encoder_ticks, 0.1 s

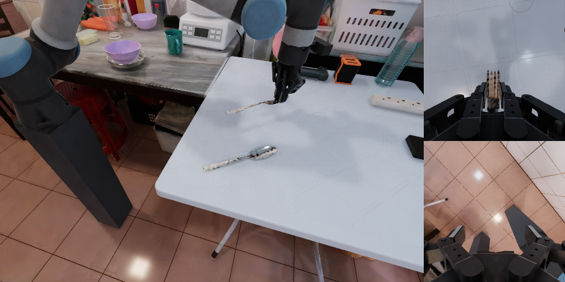R joints -204 -117 114 -86 -90 19, 324 -247 302, 0 -1 -100, -68 -74 1, 85. L joints -174 -48 68 -110 -91 -29, 732 460 84, 0 -2 -100, 58 -81 2, 19. Camera 677 -130 439, -18 67 -72, 96 28 2
-268,713,3343,1065,1021,2261,85,74,1499,2825,799,1010,1714,19

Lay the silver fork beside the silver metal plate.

-268,713,3343,1065,1021,2261,85,92,1434,2915,775,1010,1716,0
